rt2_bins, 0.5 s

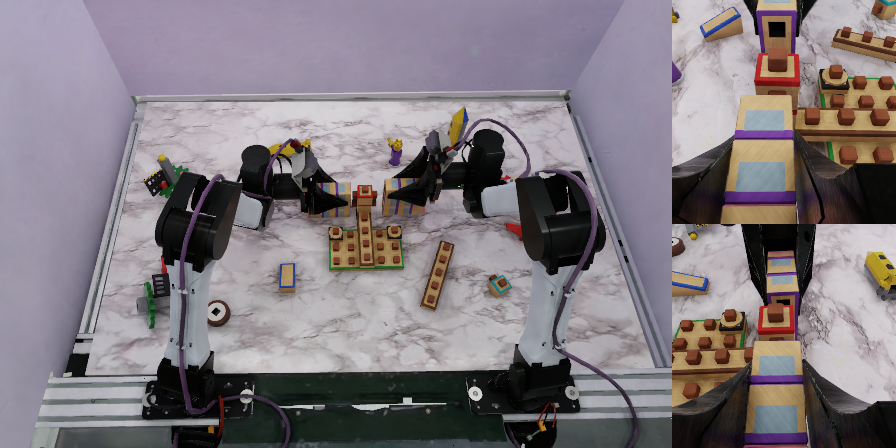R 403 -80 105, 0 100 -2, 100 0 -2, 31. L 407 28 73, 3 -100 -2, -100 -3 0, 31. Camera -166 52 944, 50 -1 -87, -1 -100 0

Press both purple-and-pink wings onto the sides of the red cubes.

0 128 128 128 128 128 128 255 128 127 129 128 127 128 255
